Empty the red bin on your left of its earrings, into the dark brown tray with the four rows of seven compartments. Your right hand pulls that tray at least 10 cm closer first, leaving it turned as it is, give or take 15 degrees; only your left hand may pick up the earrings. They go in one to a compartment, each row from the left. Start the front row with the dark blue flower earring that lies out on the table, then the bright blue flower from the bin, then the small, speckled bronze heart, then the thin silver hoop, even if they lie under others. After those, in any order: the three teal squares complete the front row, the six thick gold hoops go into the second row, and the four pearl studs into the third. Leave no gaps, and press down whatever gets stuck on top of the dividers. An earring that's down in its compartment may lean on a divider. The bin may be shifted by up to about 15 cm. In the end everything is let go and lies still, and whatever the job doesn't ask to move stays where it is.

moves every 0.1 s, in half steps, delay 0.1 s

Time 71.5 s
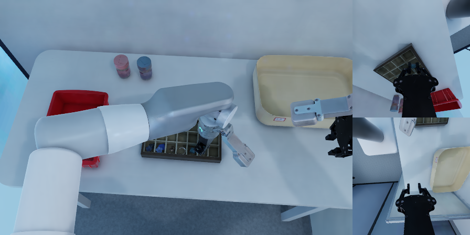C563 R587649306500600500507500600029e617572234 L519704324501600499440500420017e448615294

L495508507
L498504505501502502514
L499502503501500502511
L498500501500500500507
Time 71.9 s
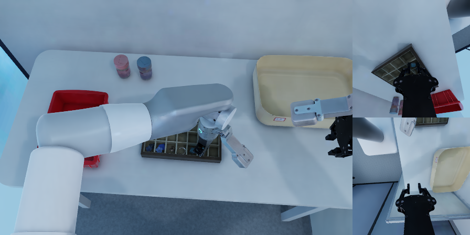C563 R587649306500600500507500600029e617572234 L519706324500600500439500421024e450613294

hold
L496482500e502470499
L496462500e500456500
L487438509
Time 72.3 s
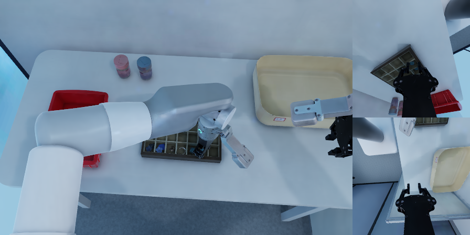C563 R587649306500600500507500600029e617572234 L518704324501600499440499420027e449610294

L481430507
L486454507
L496482506
hold
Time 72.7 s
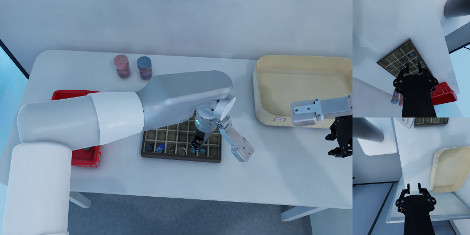C563 R587649306500600500507500600029e617572234 L516694325500600500439500421027e446603294

hold
L478500513501496502500e488494499
L419496548503488505500e458484496
L341490589504478507500e419470489
L273484609504466507500e385460474
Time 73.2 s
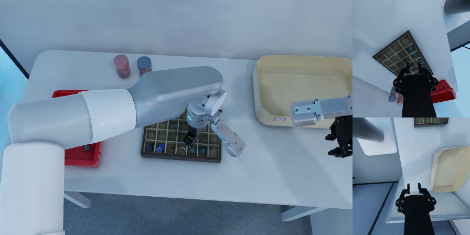C563 R587649306500600500507500600029e617572234 L506694330498600500443499418027e441601293

L227476602505456506500e365458457
L210474573505452502500e360462442
L221476534503454496500e367470429
L257484503501460493500e386480427
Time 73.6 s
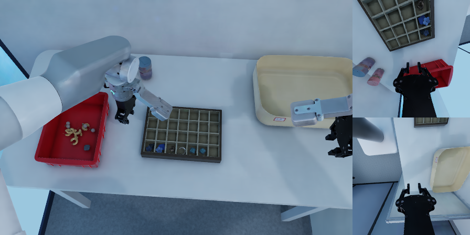C563 R587649306500600500507500600029e617572234 L454691346496600501467499405027e417594285

L317492485500468491500e415490435
L389496483499478494500e448496458
L454496493501490497500e480500481
L489498501
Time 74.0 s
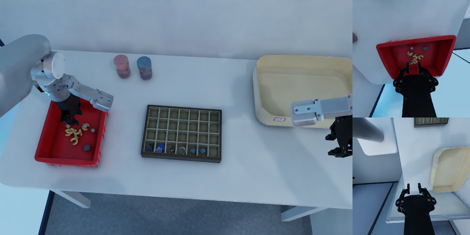C563 R587649306500600500507500600029e617572234 L422689344500600500486500401027e402592274

hold
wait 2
L509520500500500500495
L519542497500500500495
L526556494498500501495
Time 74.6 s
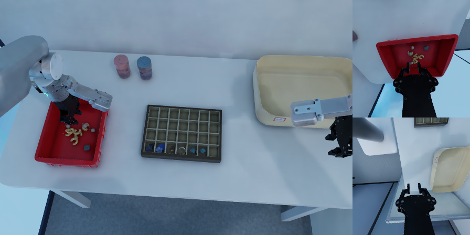C563 R587649306500600500507500600029e617572234 L422691345500600501487501401025e402593274

L528556493e500546513
L529556495e499550512
L528560493
L513556494
